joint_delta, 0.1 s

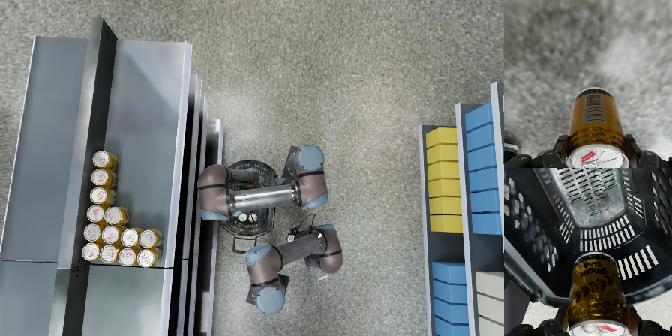R joints 114 1 117 -183 -122 131, 225 -204 -721, -10 -63 -77, 99 -17 1, 65. L joints 302 38 59 -156 -92 178, -137 59 -1048, 42 29 -86, -57 82 0, 65. Camera 155 28 1300, 5 -15 -99, -96 -29 0

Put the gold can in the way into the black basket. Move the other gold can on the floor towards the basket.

R499550447503500498460 L500539435527500500460
